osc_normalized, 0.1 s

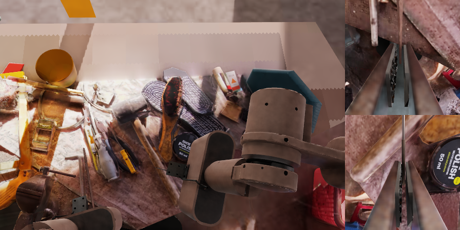R 336 -167 70, 5 16 -99, 95 -30 0, 3. L 238 39 42, -8 -1 -100, 21 -98 -1, 6. Camera 322 -100 651, 26 -8 -96, -6 -100 7

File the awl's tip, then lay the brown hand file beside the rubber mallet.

[-0.001, 0.017, 0.000, 0.004, 0.001, -0.001, 1.00, -0.002, 0.001, 0.019, 0.000, 0.000, 0.000, 1.00]
